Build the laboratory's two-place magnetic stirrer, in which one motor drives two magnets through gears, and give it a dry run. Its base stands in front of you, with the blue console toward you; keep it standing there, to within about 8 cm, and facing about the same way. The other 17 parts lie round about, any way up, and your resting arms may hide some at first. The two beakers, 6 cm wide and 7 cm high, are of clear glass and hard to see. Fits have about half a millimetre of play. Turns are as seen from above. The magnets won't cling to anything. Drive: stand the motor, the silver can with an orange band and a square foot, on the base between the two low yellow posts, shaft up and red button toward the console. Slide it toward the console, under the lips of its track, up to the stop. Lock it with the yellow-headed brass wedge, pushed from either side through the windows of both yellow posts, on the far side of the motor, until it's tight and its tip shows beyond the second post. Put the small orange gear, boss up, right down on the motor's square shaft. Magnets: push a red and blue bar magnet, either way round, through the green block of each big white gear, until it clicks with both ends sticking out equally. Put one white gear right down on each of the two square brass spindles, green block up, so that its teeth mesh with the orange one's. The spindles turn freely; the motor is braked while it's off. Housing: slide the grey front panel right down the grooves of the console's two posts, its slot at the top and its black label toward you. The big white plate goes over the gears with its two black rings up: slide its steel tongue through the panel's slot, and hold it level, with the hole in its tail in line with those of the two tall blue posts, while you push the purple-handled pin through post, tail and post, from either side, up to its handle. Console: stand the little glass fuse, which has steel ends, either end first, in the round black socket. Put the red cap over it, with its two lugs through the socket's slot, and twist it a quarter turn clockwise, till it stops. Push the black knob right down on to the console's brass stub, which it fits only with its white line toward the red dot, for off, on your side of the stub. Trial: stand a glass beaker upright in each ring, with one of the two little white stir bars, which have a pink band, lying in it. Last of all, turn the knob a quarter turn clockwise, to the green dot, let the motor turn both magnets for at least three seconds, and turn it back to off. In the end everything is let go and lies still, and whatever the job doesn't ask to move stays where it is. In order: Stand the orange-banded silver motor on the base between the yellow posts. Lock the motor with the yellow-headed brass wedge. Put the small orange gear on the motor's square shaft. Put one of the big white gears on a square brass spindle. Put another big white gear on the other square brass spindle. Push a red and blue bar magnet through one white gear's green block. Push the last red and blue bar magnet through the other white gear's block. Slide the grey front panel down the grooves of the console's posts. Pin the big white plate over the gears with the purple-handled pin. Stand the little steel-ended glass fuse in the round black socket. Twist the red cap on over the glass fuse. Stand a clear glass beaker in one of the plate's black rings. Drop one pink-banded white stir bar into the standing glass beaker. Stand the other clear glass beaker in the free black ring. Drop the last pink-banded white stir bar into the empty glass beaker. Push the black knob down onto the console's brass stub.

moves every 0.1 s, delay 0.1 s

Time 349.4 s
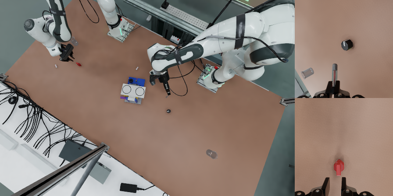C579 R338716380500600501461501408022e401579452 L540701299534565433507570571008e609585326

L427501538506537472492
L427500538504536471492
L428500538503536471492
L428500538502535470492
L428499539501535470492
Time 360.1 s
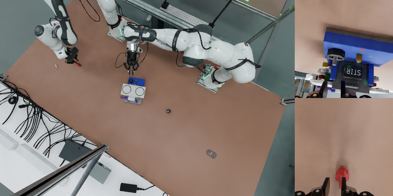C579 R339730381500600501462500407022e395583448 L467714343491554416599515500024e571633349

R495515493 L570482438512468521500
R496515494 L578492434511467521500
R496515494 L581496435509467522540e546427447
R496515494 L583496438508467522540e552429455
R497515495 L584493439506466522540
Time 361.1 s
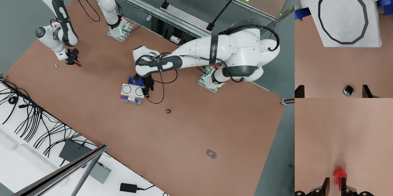C579 R338731380498600500462500408022e393584447 L510709296521577440536551578088e596596318

R500515500 L583493443501461520500
R501515501 L582492443500460519500
R501514502 L581492444500459518500
R502514503 L580493446500459518500
R502514503 L578494447499459518500
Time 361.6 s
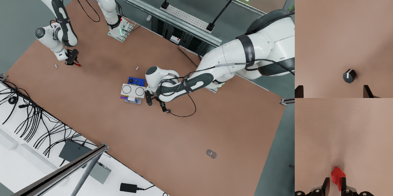C579 R338731379498600500462499408022e392584446 L535709271527586456479550584089e614584316

R502514503 L578495448499458518500
R502514503 L577495450499457517500
R502514503 L576495451499457516500
R502514503 L574496451499457515500
R502514503 L571497452499456515500
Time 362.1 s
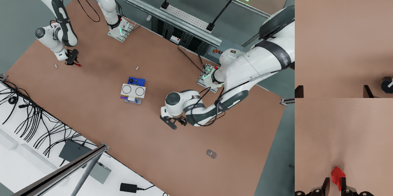C579 R338731379498600500462499408022e392584446 L560708246527592471428539557089e626579316

R502514503 L570498452499456514500
R502514503 L568498453500456514500
R502514503 L567498453500455514500
R502514503 L564498452500455513500
R502514503 L561498450500455513500
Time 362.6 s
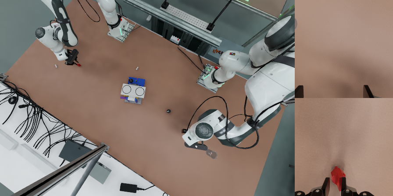C579 R338731379498600500462499408022e392584446 L586708223521596484403523506089e633579312

R502514503 L558500448501455513500
R502514503 L555504446502455513500
R502514503 L554508444503455512500
R502514503 L553510443504455512500
R502514503 L552510443505455512500
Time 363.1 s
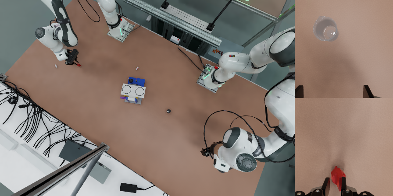C579 R338731379498600500462499408022e392584446 L611705201511599492413506450089e639581304

R502514503 L547509448505458511500
R502514503 L542508452505462510500
R502514503 L523507471505475507500
R502514503 L508506487505486504500
R502514503 L496504499504493503500
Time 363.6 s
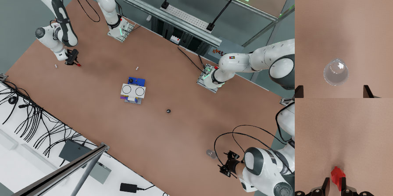C579 R338731379498600500462499408022e392584446 L630707182502600497444499417089e643588291

R502514503 L491502505504496502500
R502514503 L492501508503498502500
R502514503 L493502508503498502500
R502514503 L495502507503499502500
R502514503 L497501505
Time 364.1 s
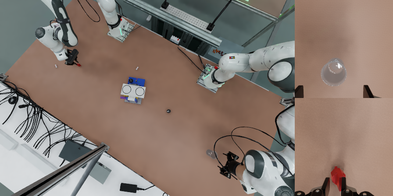C579 R338731379498600500462499408022e392584446 L629708181501600499448500415089e643589289

R502514503 L499501502e496500500
R502514503 Le496500500
R502514503
R502514503 L502500499
R502514503 L502500499
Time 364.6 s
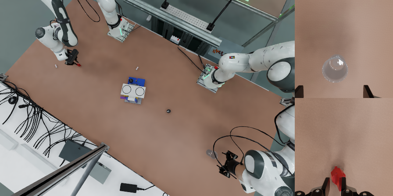C579 R338731379498600500462499408022e392584446 L628708183500600501449500414089e642589289

R502514503 L502500499
R502514503
R502514503
R502514503
R502502503
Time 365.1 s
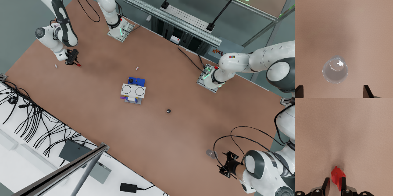C579 R338731379498600500462499408022e392584447 L628708182500600500448500414089e642589289

R502490503
R502472503
R502454503
R502451502
R504455502
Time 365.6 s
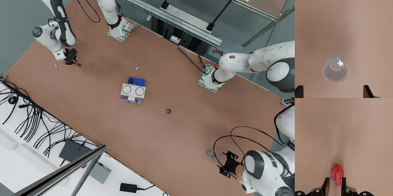C579 R337727379499600501460501408022e394583447 L628708182500600500448500415089e642589289

R506469503
R506483504
R506491504
R507495504500499497500
R507495504500499497500
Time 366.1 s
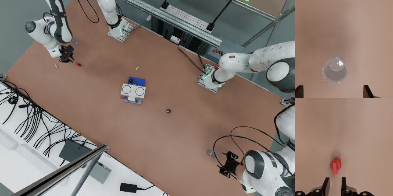C579 R337718378497600501460500408022e400580450 L628708182500600500448500415089e642589289

R506495504
R504495504
R502494503
R502495502
R502497501
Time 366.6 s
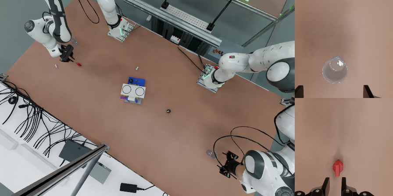C579 R338718379500600501461501408022e400580451 L628708182500600500448500415089e642589289

R502499501
hold
hold
hold
hold
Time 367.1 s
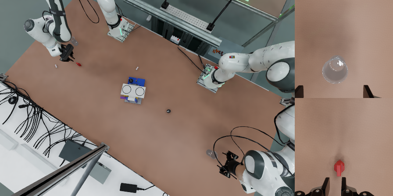C579 R338717380500600501461501408022e401579451 L628708182500600500448500415089e642589289

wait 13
R499514500
R499526500
R499530500
R499534499
R498534498
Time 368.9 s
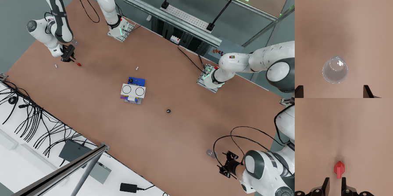C579 R339721380500600500461500408022e399580451 L628708182500600500448500415089e642589289

R497531497
R497528497
R498522496
R498519496
R498517496
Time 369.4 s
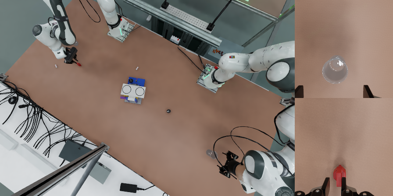C579 R339728381501600500461500408022e394583448 L628708182500600500448500415089e642589289

R498517495
R498518495
R499519495
R499517495
R499514495
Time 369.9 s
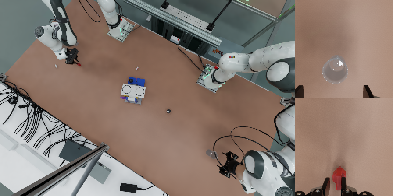C579 R338731381501600500461500408022e392584447 L628708182500600500448500415089e642589289

R498512495
R498510495
R498508495
R498506495
R497503497
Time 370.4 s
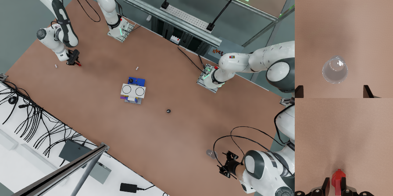C579 R339734380500600501461501408022e390585446 L628708182500600500448500415089e642589289

R498501499
R499499500
R500498501
R501498501
R501498501
R501498502
R501498502
R501498502
R501498502
R501498502
R501498502
R501498502
R501498502
R501498502
R501498502
R501498502
R501498502
R501498502
R501499502
R501499502
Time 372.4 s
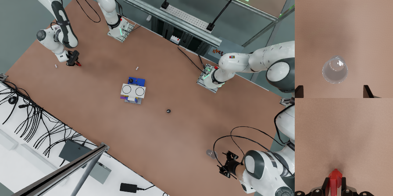C579 R338735379500600501461501408022e389586445 L628708182500600500448500415089e642589289

R501500501500500500478
R501500501500500500478
R501500500500500500479
R500500500500500500491
R500500499500500500491
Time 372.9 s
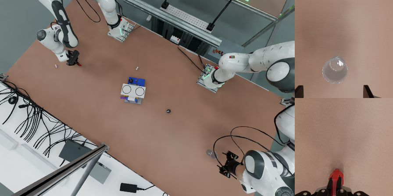C579 R338734380500600501461501408009e391585446 L628708182500600500448500415089e642589289

R500500499500500500491
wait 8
R500488500
R500476500
R503457499
R506442497
R518433493498498499491
R529429490498496499491
R548444485498495499491
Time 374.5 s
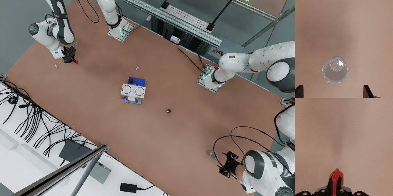C579 R341718378499600503461502408009e400580450 L628708182500600500448500415089e642589289

R564461481498494499491
R579482477498494498491
R587495475498495498491
R589500473498496498491
R589501472498497498491
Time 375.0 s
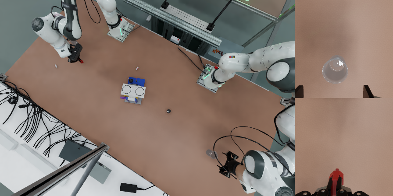C579 R365706370498600503467502406009e418576456 L628708182500600500448500415089e642589289

R587499470497497498491
R587498469497497498491
R586497468497497498492
R587497468497497498492
R587497465497497497492
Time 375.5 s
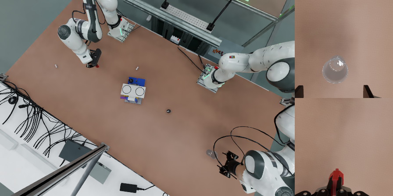C579 R399707361497600504472503404009e425576456 L628708182500600500448500415089e642589289

R587496462497496497492
R587497460497496496492
R589500458498496496492
R591503457500496494492
R593505456501496493492
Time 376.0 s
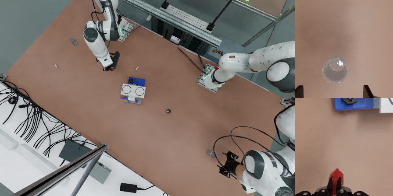C579 R430704352493600500477498403009e427576454 L628708182500600500448500415089e642589289

R591508456502496492492
R588510457502496492492
R569519465503497492492e479527438
R552527472503498492492e484527444
R529532479503499494492
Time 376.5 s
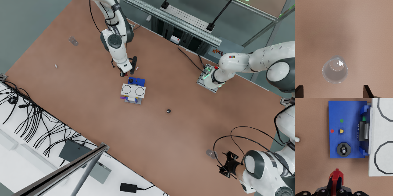C579 R459705341495600499482498402009e421581439 L628708182500600500448500415089e642589289

R515534484502500495492
R510529486501501496492
R509523486500501496492
R510517487500500496492
R511514487500500496492
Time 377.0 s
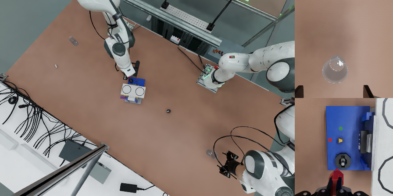C579 R462714340496600501482500402009e418585431 L628708182500600500448500415089e642589289

R511512487500500496492
R511512487500500496492
R511512487499500496492
R511511487499500496492
R511510488500500496492
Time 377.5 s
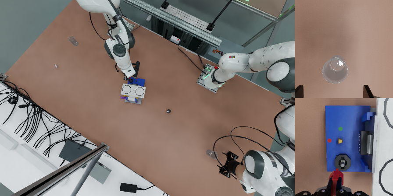C579 R462715340496600501483500402009e418586429 L628708182500600500448500415089e642589289

R510510489500500496492
R510509488500500496492
R510509488500500496492
R509509490500500496492
R507507493
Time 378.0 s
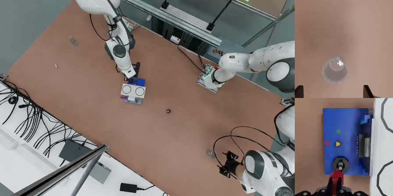C579 R464716338498600501482500402009e418587428 L628708182500600500448500415089e642589289

R504504496
R501500498
R499497500
R498496501
R498497502
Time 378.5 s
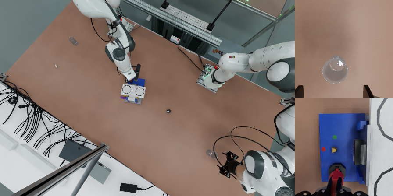C579 R465719336501600501482501402009e417589425 L628708182500600500448500415089e642589289

R498497502
R498497502
R498497502
R497497502
R497497502
R497497502
R498498502
R498499503
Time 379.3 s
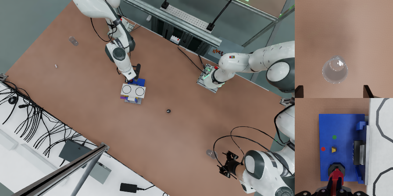C579 R465718336500600501483501402009e417589425 L628708182500600500448500415089e642589289

R498500504
R498501504
R499501503
hold
hold
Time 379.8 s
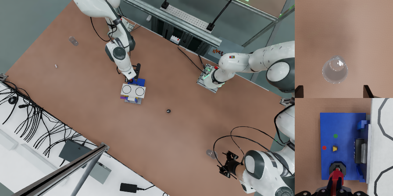C579 R465718337500600501483501401009e417588426 L628708182500600500448500415089e642589289

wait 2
R499501500
R499502500
R499503500
R499504500
R499504499
R499505499
R500505498
R501506498
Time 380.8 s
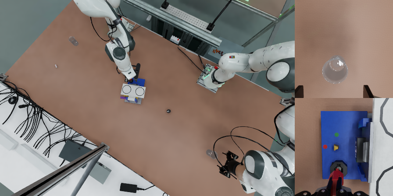C579 R464718337499600501483501402009e417588426 L628708182500600500448500415089e642589289

R501505498
R502505497
R502505497
R502504497
R502504497
R502504498
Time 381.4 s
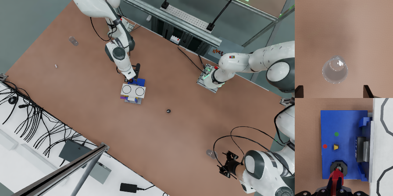C579 R464719337500600501483501402009e417588426 L628708182500600500448500415089e642589289

R502504498
R502503499
R503503499
R502503499
R502502499
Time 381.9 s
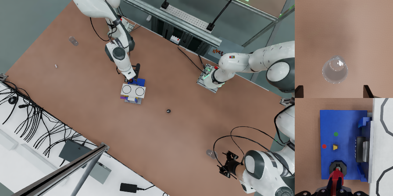C579 R464719337500600501483500401009e417589426 L628708182500600500448500415089e642589289

R502501499
hold
hold
hold
hold
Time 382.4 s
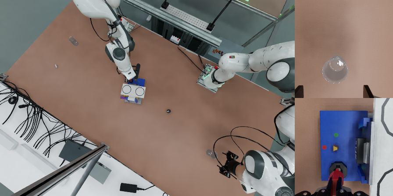C579 R464720337500600501483501401009e417589425 L628708182500600500448500415089e642589289

hold
hold
hold
R500501500
R499503501
R499505501
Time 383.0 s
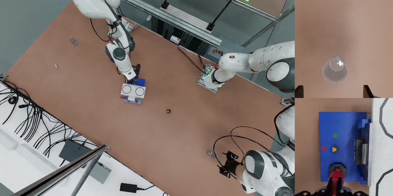C579 R465720337500600500483501402009e417589425 L628708182500600500448500415089e642589289

R499506500
R499506500
R499506500
R499505499
R500505499
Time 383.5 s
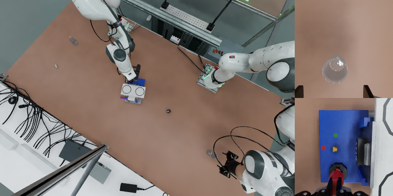C579 R465722337500600501483501402009e416590424 L628708182500600500448500415089e642589289

R500505499
R500506499
R500506499
R500507499
R500506499
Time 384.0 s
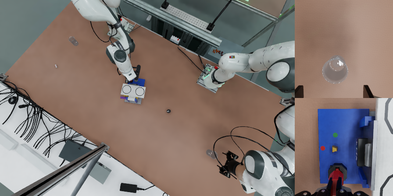C579 R465723337499600502483501402009e416591423 L628708182500600500448500415089e642589289

R500507500
R500506500
R500506500
R500505500
R500505500
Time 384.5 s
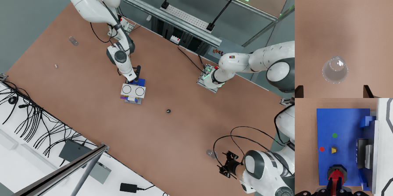C579 R465725337499600502483501402009e416591422 L628708182500600500448500415089e642589289

R499504500
R499504500
R499504500
R499504500
R499504500
R500500500500500500491
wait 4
R500501500
R500502500
R500502500
R500502500499514500491
R500503500499529500491
R500502500499539500491
R499501500499544499491
R499500500499546498491
